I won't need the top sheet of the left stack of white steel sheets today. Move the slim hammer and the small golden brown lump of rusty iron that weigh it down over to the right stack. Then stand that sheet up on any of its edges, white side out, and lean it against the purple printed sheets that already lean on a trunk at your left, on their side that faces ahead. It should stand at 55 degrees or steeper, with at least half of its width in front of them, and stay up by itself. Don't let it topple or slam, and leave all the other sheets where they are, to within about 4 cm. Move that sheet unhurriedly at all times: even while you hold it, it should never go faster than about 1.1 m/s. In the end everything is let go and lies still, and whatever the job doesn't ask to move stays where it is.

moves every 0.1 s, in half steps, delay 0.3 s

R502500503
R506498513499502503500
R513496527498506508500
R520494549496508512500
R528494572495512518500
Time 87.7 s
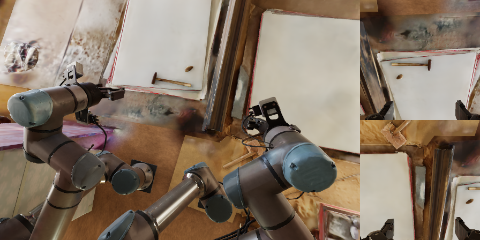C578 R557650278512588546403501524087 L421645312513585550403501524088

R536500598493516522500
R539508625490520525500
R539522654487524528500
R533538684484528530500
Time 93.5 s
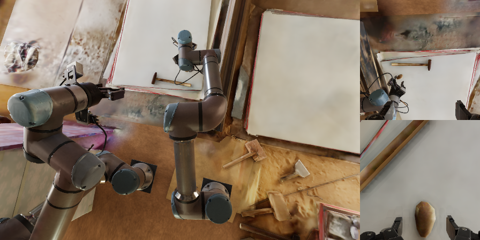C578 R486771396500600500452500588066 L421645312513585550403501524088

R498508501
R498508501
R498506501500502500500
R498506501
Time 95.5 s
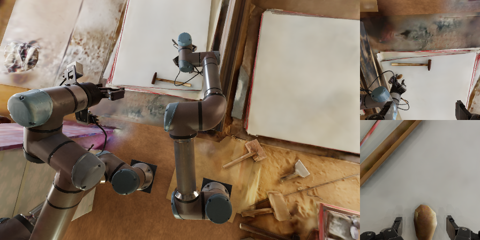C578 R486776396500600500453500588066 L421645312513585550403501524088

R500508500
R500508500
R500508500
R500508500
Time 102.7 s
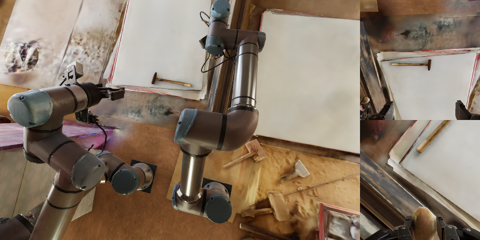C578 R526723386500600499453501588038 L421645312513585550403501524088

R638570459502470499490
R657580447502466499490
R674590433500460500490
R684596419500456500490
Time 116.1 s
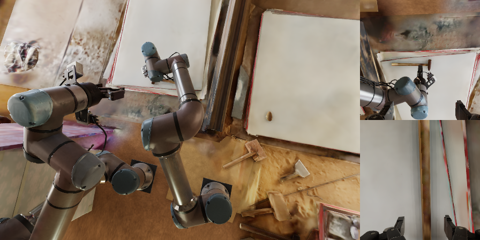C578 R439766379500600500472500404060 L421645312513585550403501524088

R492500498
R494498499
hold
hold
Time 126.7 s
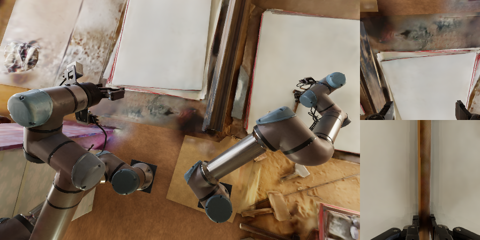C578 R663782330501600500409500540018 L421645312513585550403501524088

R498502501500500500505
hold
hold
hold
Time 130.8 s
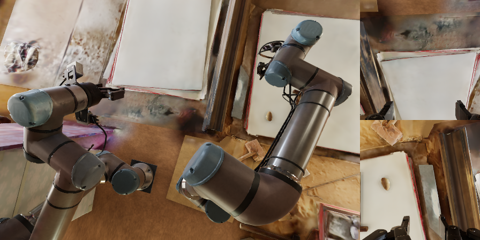C578 R582697334501600500409501540045 L421645312513585550403501524088

R510506501
R507508500
R507508500
R503506501
R500504500
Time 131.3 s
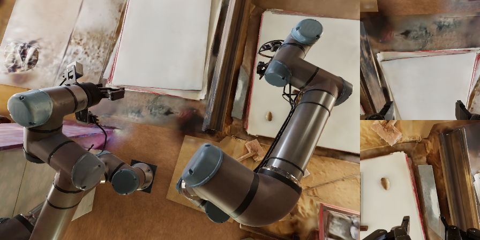C578 R582696334501600500409501540045 L421645312513585550403501524088

hold
hold
hold
hold
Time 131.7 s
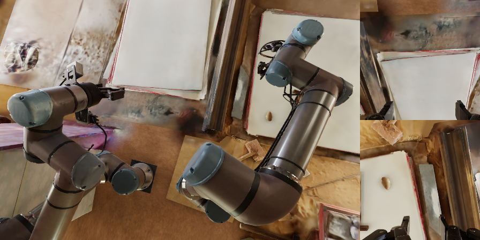C578 R583697334501600500409501540045 L421645312513585550403501524088

L502502503
L504510514499494498500
L510520529499488496500
L518536548498478494500
L524552568497470492500
L530570586498460489500
L536588601498452487500
L539606613499446484500
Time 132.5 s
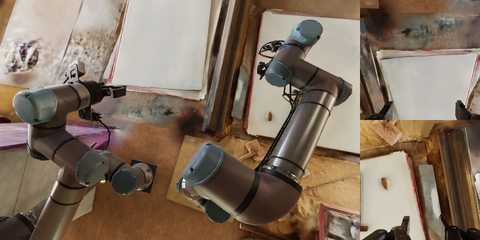C578 R583697334500600500409500541045 L422647315512585550402502520088

L540624619500438481500
L540642622501432480500
L537658622503428479500
L534670617505424478500
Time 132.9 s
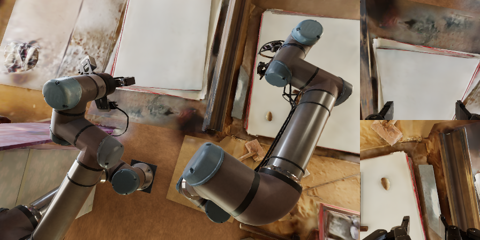C578 R583697334500600500409500540045 L426656326507585552400508501088

L529682610506422477500
L523690600508420476500
L517696587511418473500
L508700574513418472500
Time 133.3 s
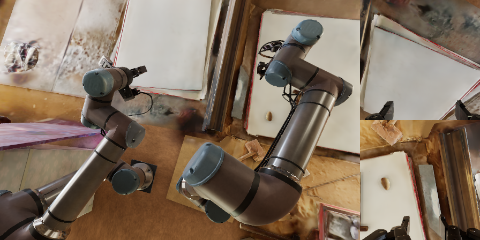C578 R583697334500600500409500540045 L431674341499585553405516473088

L500698558515418471500
L491694544517420472500
L482686531518422473500
L476676518521426474500
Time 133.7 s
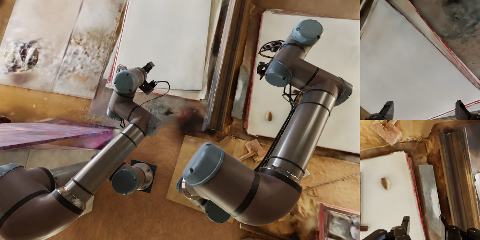C578 R583697334500600500409500540045 L433697353490583555422527444088

L471664507521430474500
L467650498521434477500
L466636492521440477500
L465618487520446480500
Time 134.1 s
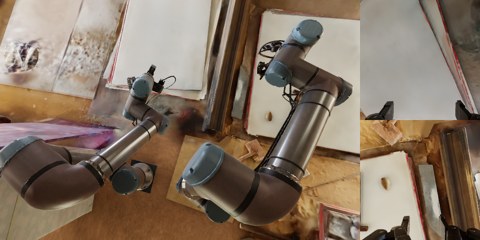C578 R583697334501600500409500540045 L432720357481581556448540425088

L468602485517454482500
L470584484516462485500
L476564485514470488500
L481546489509478492500
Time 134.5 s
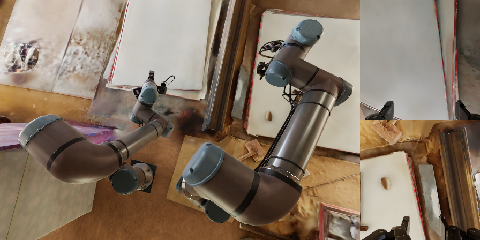C578 R583697334501600500409501540045 L428737357474578557473550418088

L487528492507486496500
L492516496503492498500
L496510498
L499506498
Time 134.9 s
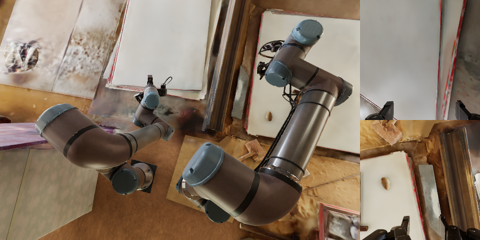C578 R583697334501600500409501540045 L425745355470576557487556418088

hold
hold
hold
R498504504501498502500
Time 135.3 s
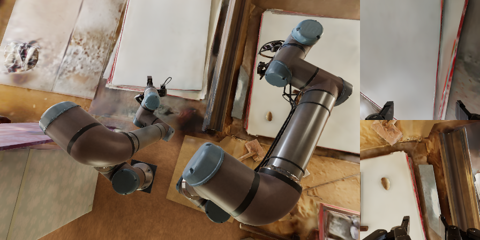C578 R583697334501600500409501540045 L424747355469576558489557419088

R486516514501490502500
R468534531502476503500
R444556549503460505500
R415582568504444507500
R391604582506428508500
R364624592508414509500
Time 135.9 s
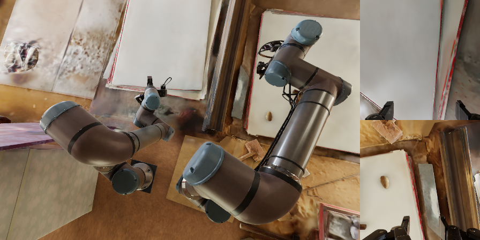C578 R582698336500600501407500537045 L424747355469576558489557419088

R339642597509402511500
R315656598512394511500
R351624572508416509500
R336632567510410508500
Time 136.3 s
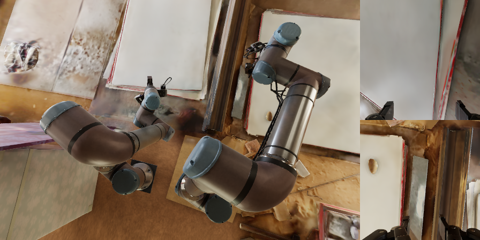C578 R570709345497600503401496510045 L424747355469576558489557419088

R321638558511406509500
R296654553514394510500
R332624539511414509500
R321630530513410508500
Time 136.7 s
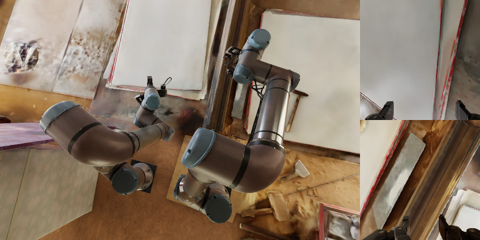C578 R551725355491600505404493471045 L424747355469576558489557419088

R312632521514408510500
R299640511515402509500
R289644500517398511500
R296638488517402511500
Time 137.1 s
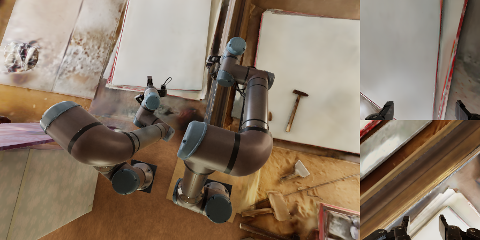C578 R530741361485599506423492437045 L424747355469576558489557419088

R312626480515410509500
R336610476514422507500
R366588475512436507500
R402566478508454504500
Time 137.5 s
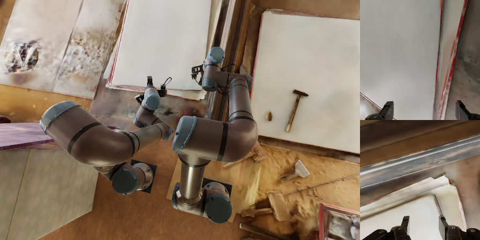C578 R506757363479598505455495411045 L424747355469576558489557419088

R436544482505470504500
R461526488502482503500
R477516491501492502500
R487510494
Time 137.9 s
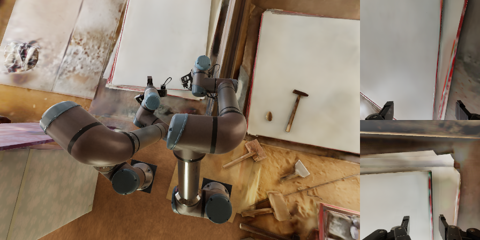C578 R489768360475597504481499402045 L424747355469576558489557419088

R492506496
R495504496
R497504495
R498502497
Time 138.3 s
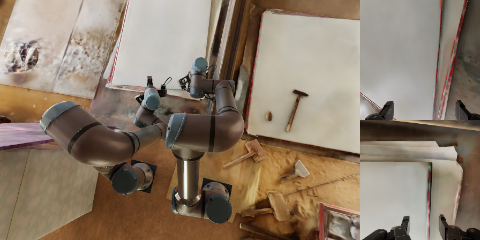C578 R486770360474597504486500401045 L424747355469576558489557419088

hold
hold
hold
hold
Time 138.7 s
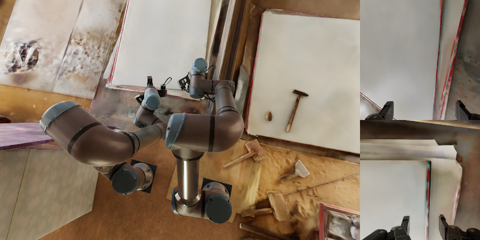C578 R486771359474597503487500401045 L424747355469576558489557419088

R501502502500500500490
R503504501500500500490
R503506501500500500490
R503506501
R503506501
R503508501
